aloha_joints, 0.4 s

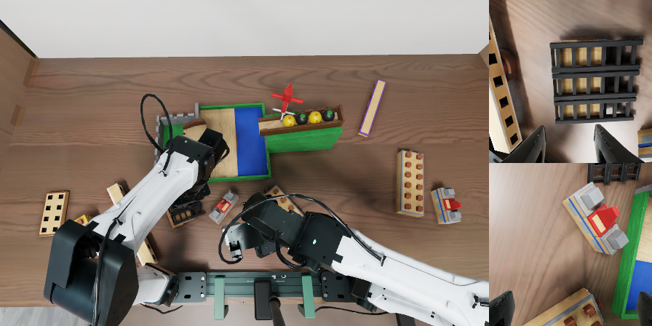R joints 63 74 50 -36 0 -48, 151 30 144, 24 43 -87, 90 24 37, 77. L joints -25 92 60 -72 -20 -49, 218 216 117, -6 40 -92, 38 -84 -39, 33. Camera 60 37 806, 34 2 -94, 0 -100 -2
[-0.435, 1.598, 1.052, -1.263, -0.352, -0.861, 0.36, 1.093, 1.298, 0.877, -0.634, 0.007, -0.830, 0.85]

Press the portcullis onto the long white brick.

[-0.445, 1.628, 0.977, -1.186, -0.405, -0.949, 0.35, 1.093, 1.298, 0.877, -0.634, 0.007, -0.830, 0.85]
